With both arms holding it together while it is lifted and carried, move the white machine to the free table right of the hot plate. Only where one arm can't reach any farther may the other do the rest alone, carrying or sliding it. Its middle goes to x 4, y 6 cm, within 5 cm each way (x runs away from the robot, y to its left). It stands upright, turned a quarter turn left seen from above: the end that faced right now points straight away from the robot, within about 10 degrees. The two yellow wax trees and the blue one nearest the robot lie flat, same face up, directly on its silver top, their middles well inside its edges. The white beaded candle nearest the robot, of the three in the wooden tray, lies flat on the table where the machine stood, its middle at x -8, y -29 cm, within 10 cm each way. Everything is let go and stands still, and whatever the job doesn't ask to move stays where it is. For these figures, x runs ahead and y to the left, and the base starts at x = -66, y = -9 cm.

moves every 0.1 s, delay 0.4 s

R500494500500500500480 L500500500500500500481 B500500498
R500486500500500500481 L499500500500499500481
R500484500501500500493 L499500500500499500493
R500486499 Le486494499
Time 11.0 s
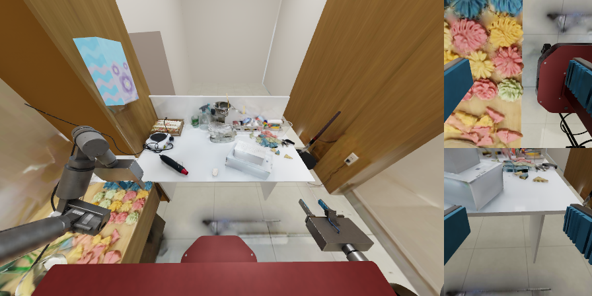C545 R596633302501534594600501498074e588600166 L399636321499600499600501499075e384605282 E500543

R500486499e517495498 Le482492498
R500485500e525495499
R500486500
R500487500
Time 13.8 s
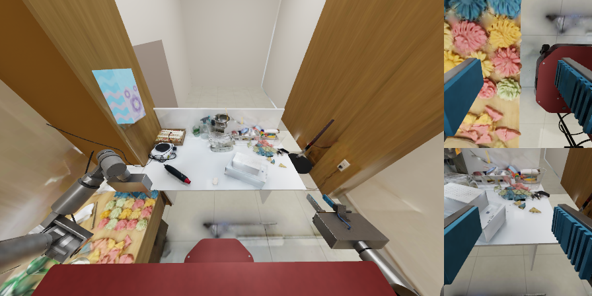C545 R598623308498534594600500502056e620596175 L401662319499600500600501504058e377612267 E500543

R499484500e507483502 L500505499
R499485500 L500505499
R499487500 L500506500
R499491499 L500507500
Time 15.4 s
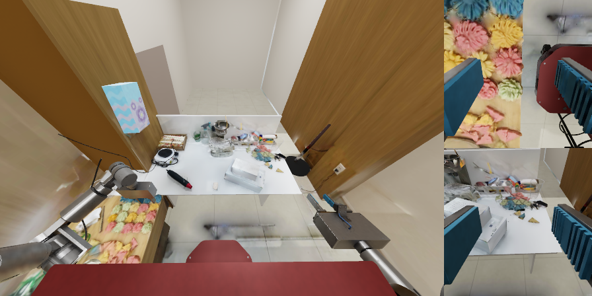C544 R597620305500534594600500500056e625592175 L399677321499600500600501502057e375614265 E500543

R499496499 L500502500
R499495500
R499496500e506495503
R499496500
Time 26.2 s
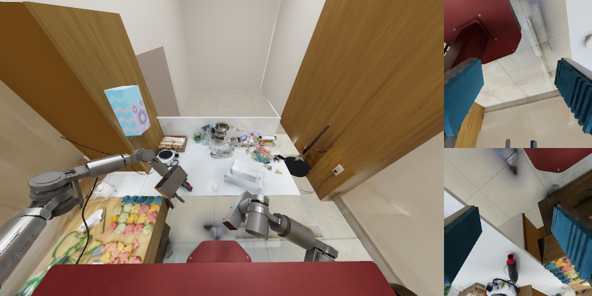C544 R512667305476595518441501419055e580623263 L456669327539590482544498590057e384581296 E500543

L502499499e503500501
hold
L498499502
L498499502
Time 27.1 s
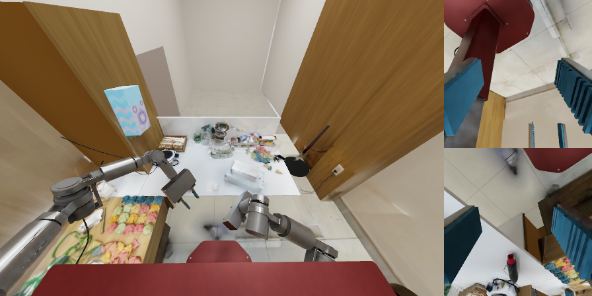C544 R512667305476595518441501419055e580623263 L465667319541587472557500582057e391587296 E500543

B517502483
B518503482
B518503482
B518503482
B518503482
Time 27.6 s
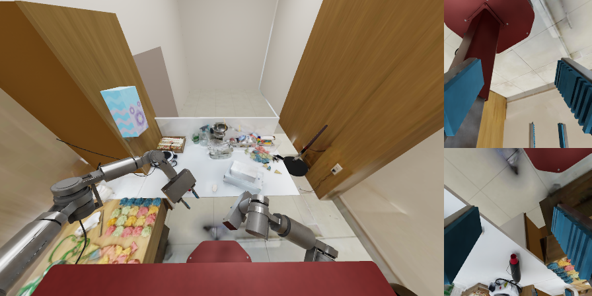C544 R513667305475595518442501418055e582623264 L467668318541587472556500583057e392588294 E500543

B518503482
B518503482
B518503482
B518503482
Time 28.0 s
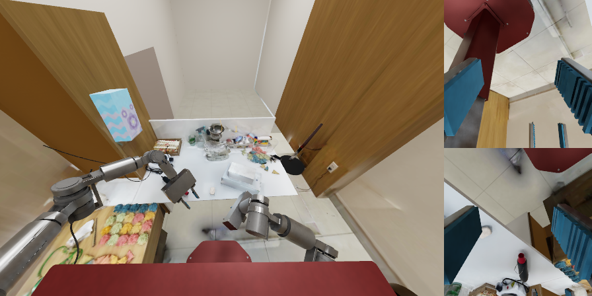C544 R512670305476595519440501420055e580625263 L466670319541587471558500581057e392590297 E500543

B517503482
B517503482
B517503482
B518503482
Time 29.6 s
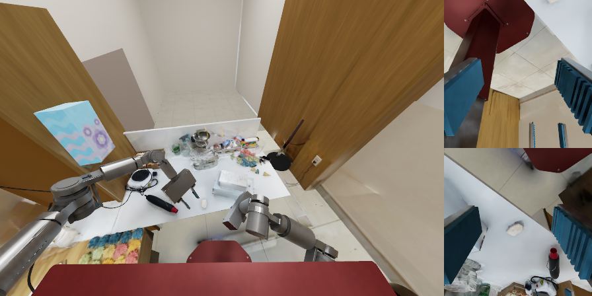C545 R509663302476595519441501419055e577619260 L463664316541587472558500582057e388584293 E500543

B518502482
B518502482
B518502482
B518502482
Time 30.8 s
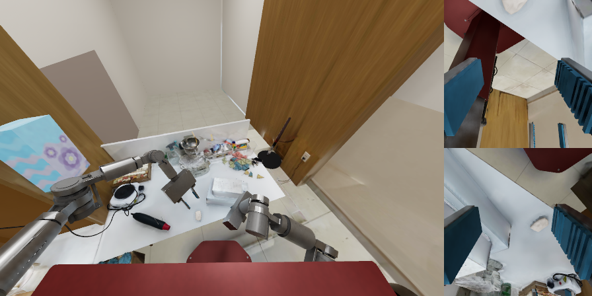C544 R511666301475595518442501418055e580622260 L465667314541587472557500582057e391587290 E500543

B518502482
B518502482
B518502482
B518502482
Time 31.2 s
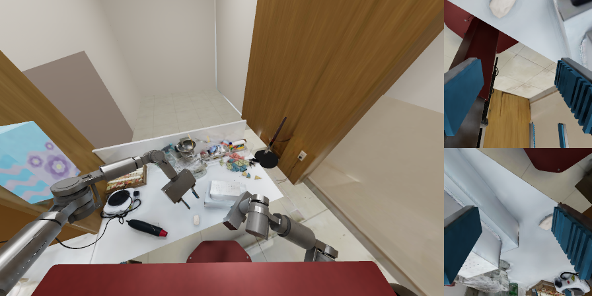C544 R513664307476595519441501420055e581620265 L467665321541587471558500581057e393584298 E500543

B518502482
B518502482
B518502482
B518502482
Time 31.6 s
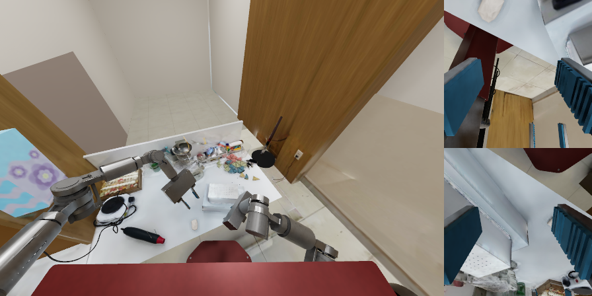C545 R508672304476595518441501419055e577627263 L462672318541587472557500582057e388592295 E500543

B518502482
B518502482
B518502482
B518502482
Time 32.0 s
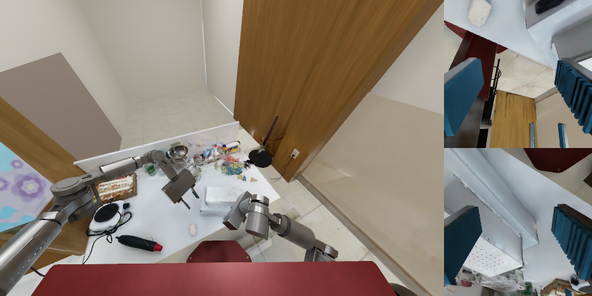C545 R515666303476595518441501419055e583622261 L469667317541587472558500582057e394587294 E500543

B518502482
B518502482
B518502482
B518502483
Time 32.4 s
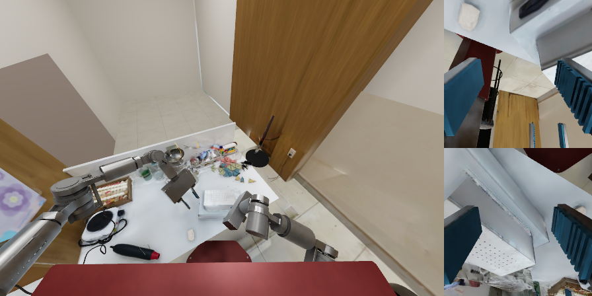C544 R511668303476595518442501419055e579624262 L465669317541587472557500582057e390589293 E500543

B518502483
B518502482
B518502482
B518502482
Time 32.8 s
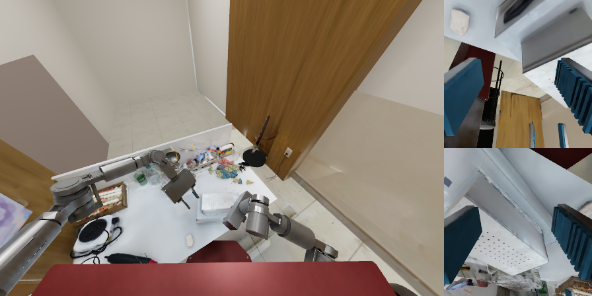C545 R512668308476595518441501419055e580624267 L466668322541587472558500582057e391588299 E500543

B518502482
B518502482
B518502482
B513501487
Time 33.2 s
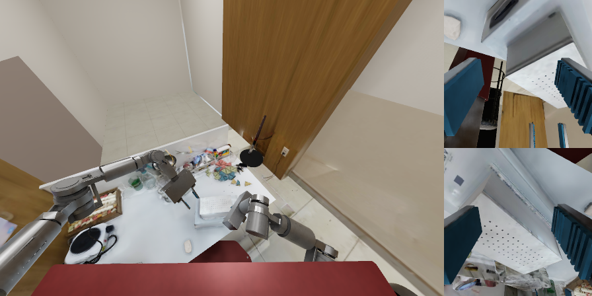C544 R511666304476595519441501420055e579622262 L464667318541587471558500581057e390587295 E500543

B508501493
hold
hold
hold
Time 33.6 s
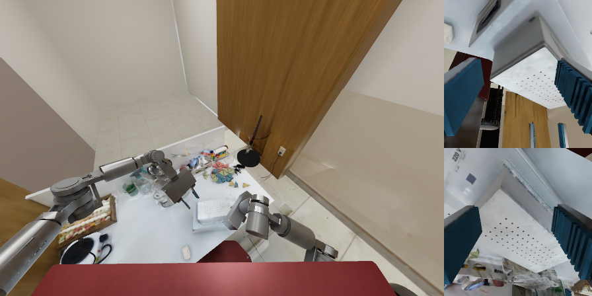C545 R513666306476595518442501419055e581622265 L466667320541587472557500582057e392587296 E500543

hold
R502505500 L502505501
R503509501 L505509501500501500500
R503509501 L506509501
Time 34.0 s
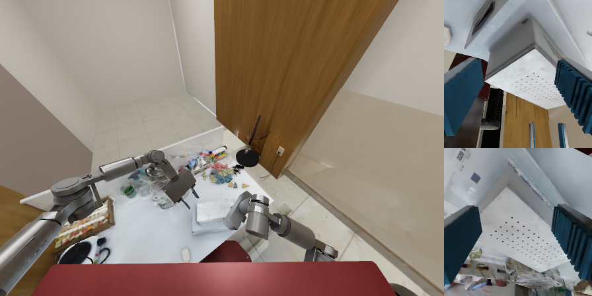C544 R511667303476595518441501419055e579623262 L464667317541587472557500582057e390587294 E500543

R502508501 L505508501500501500500
R502508501500501500500e509499503 L505508500
R502507501e509498504 L504507500499501500500
R502506501 L504506501
R501505501 L504505500
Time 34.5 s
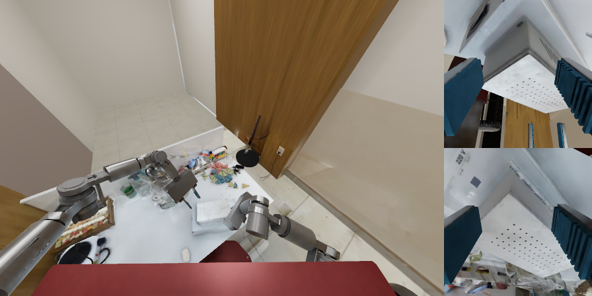C544 R511670304476595518441500419055e581623261 L466670319540587472558499581057e393588295 E500543

R501505501 L503505500
R501505501 L503505501500501500500
R501504501500501500500 L503504500
R501503500 L502503500
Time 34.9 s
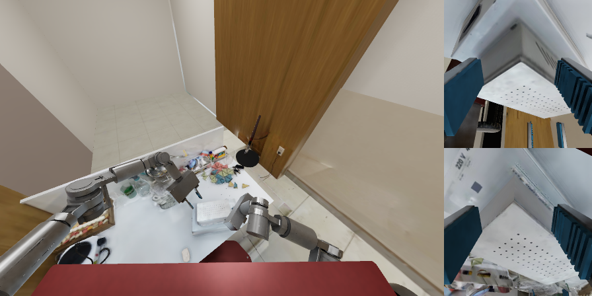C544 R512673305476595519440501420055e583623262 L468673320540587471559500581057e397590295 E500543

R501502500e506498503 L501502500
R501502500e506498504 L501502500
R500503501 L501503500
R500503500 L500503499
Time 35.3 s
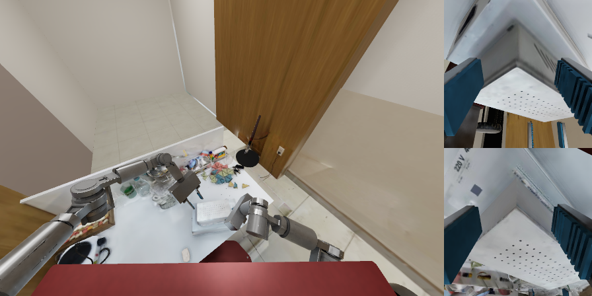C544 R513675305476595519440501420055e584623262 L469675320540587471560499580057e400591294 E500543

R500502500 L500502499
R499502500 L500502500
R500502500 L500502500
R500502500 L500502499
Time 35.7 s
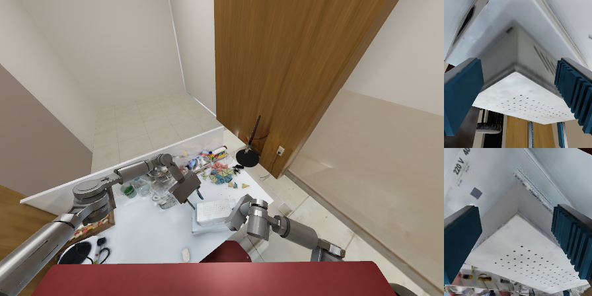C544 R513677305476595519440501420055e585623262 L469676320540587470560500580057e401592294 E500543

R500502500 L500502499
R500502500 L500502500
R500502500 L501502500
R499502500 L501502499
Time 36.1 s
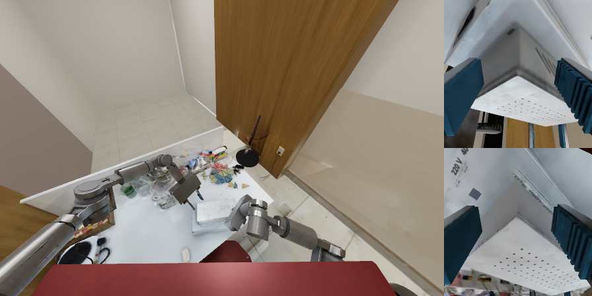C544 R513677305476595519440501420055e585623262 L469677319540587470560500580057e401592294 E500543

R499501500 L500502500
R500501500e504498503 L500502500
R500502500e504498503 L500502499
hold
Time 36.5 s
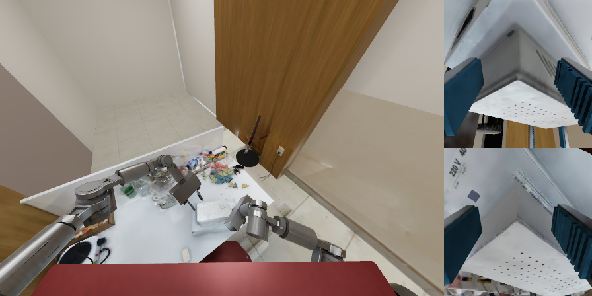C544 R513679305476595519440500420055e585623262 L469678319540587470560500580057e402593294 E500543

hold
hold
hold
R498505501 L502506499
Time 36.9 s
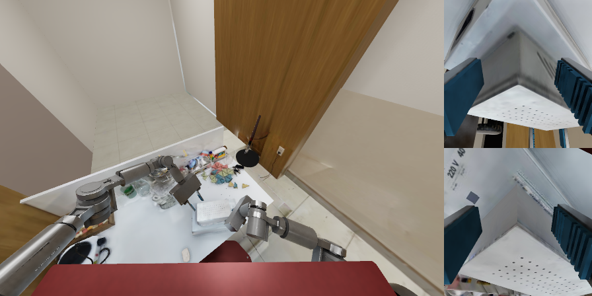C544 R513679305476595519440501420055e586623262 L469679319540587470560500580057e402593294 E500543

R497511503 L503511498
R497512503 L504512496
R497513503 L504513496
R497511502 L503512496
R495504501 L504505498
R494500501 L505500499
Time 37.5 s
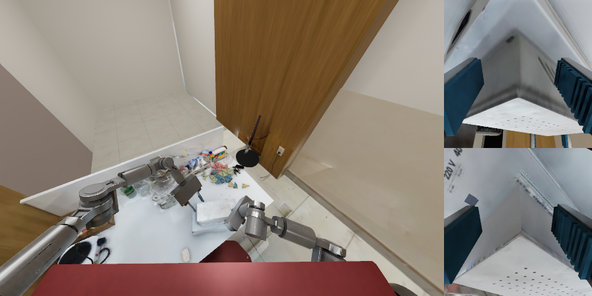C544 R512683306476595519439501420055e586623262 L470683319540587470560500580057e404595293 E500543

R494498501 L504498499
R495497501 L504497499
R494497501 L504497500
R493496501 L504497499
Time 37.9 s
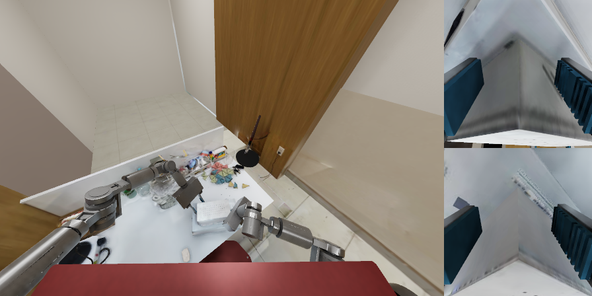C544 R511686306477595518440501420055e585623262 L471686318540587470560500580057e407597292 E500543

R493495501 L505496499
R493494502e500496508 L505495499
R494491501e502495509 L504491499
R496488501 L504488500
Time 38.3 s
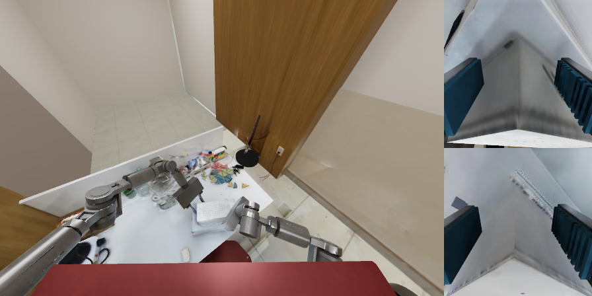C544 R510687306478596518439501421056e583623263 L471686317538588470561500579057e407596292 E500543

R496485502 L504486499
R496484501 L504484499
R496484501 L503484499
R496484501 L503484499
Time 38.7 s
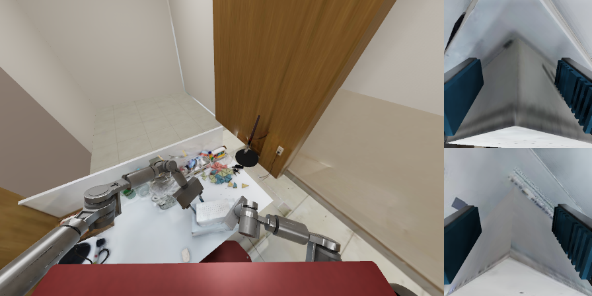C544 R510685306480596517439501421056e582621265 L471685317537588470561501579058e406595292 E500543

R495488501 L504488499
R499490503501496502500 L507490497500496499500
R504489505501492501500e513493513 L510489495500493499500
R505488506501491501500e513491515 L510488495500492499500
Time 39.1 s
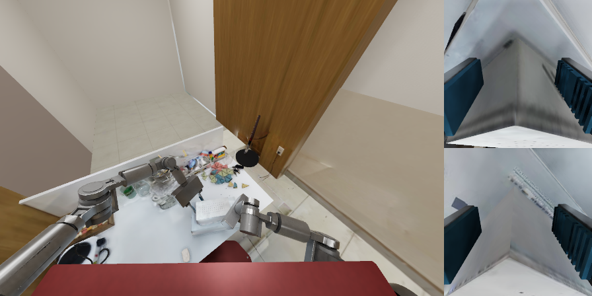C544 R510680306480596517439501421056e582621267 L471681317537588470561501579058e403593294 E500543

R505488506501491502500 L510488495499492499500
R502492504500494501500 L508491497499494499500
R502492504500494501500 L509491497500494499500
R504489505501492502500 L511489495500492499500
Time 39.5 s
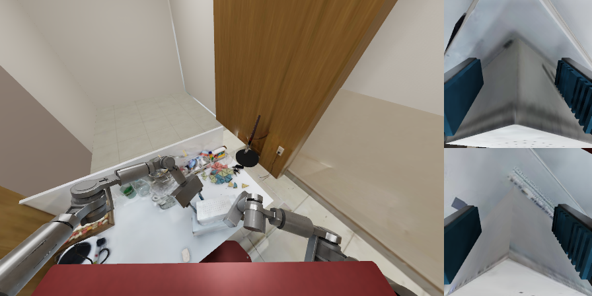C544 R512676307479596517443502418056e584619270 L472677316538588472557501582058e399591294 E500543

R505488505501491501500 L511488495500492499500
R504488505500491501500 L511488496500492499500
R501491504500494501500 L509491498500494499500
R503495504500493501500 L511495497501493499500
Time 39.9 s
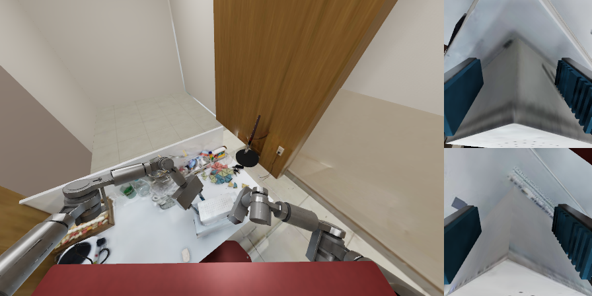C544 R515672310477596514453502412056e589617274 L475673314541588476547502588058e395590294 E500543

R506496505500489502500 L514496495500489499500
R507497506500489502500 L515496495500489498500
R506497506500490501500 L515496496501489498500
R506497505500489501500 L515496495501489499500
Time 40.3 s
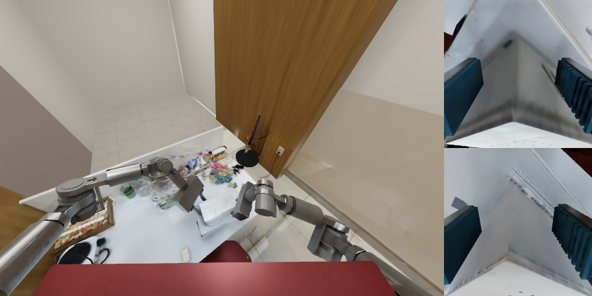C544 R518669312476596512461502408056e592614277 L478670312543588480539502592058e392589294 E500543

R505497505500489502500 L515495496500489499500
R505497505500489502500 L515495497500489499500
R505497504500489501500 L515496497500489499500
R504496503500490501500 L514496497500490498500
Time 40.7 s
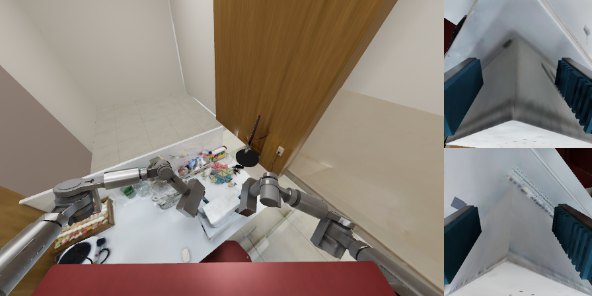C544 R523668315474596507478501403057e596611280 L483670308546588488522502597058e391588294 E500543

R502497502500492501500 L512496498501492498500
R501498502500493501500 L511496500501493499500
R501498501499493501500 L511496500500493499500
R501498501499493501500 L511496499500493499500
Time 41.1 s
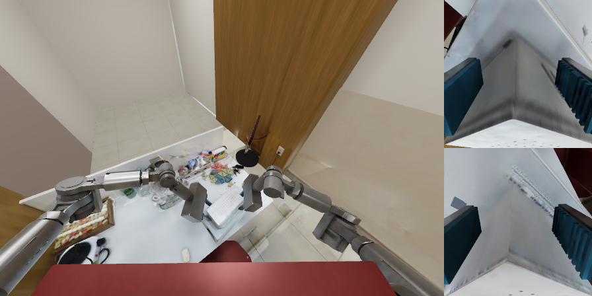C544 R527667318473596503492501400057e600609282 L488669305547588495508501600058e392587295 E500543

R500498500500494501500 L510497499500494499500
R500498500500495501500 L509497500500495498500
R500498500499495501500 L508496500500494498500
R498498499499495501500 L507496501500495499500
